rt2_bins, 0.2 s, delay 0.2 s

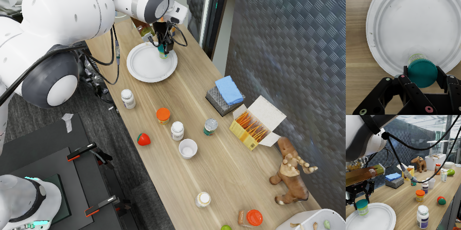R 639 349 75, 0 0 -100, 0 100 0, 51. Camera 376 -274 813, 19 40 -90, 90 -44 0

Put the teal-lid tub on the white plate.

0 128 128 127 128 128 128 223
